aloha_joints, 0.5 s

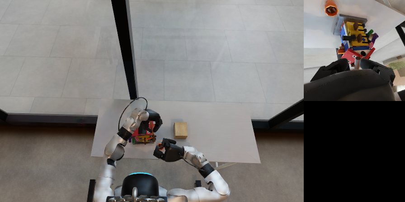R joints -23 -79 35 -21 -76 -16 -58, 244 -83 207, 60 51 -62, -47 85 24, 24, tips -20 72 129, -21 101 123, -51 43 53. L joints -84 12 -43 50 9 1 -61, 311 -43 221, -67 -5 -74, 42 -85 -32, 6, tips 18 76 122, 13 84 121, 47 33 51. Camera 31 -30 1110, 45 -1 -89, 0 -100 2
[-1.469, 0.202, -0.753, 0.871, 0.159, 0.024, -1.063, 0.06, 0.018, 0.076, 0.122, 0.013, 0.084, 0.121, 0.047, 0.033, 0.051, -0.406, -1.374, 0.613, -0.363, -1.325, -0.275, -1.010, 0.24, -0.020, 0.072, 0.129, -0.021, 0.101, 0.123, -0.051, 0.043, 0.053]

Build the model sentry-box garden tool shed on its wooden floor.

[-1.443, 0.439, -0.687, 0.641, 0.097, 0.051, -1.228, 0.00, 0.018, 0.076, 0.122, 0.013, 0.084, 0.121, 0.047, 0.033, 0.051, -0.422, -1.338, 0.606, -0.550, -1.342, -0.209, -0.732, 0.31, -0.020, 0.071, 0.129, -0.021, 0.101, 0.123, -0.051, 0.043, 0.053]
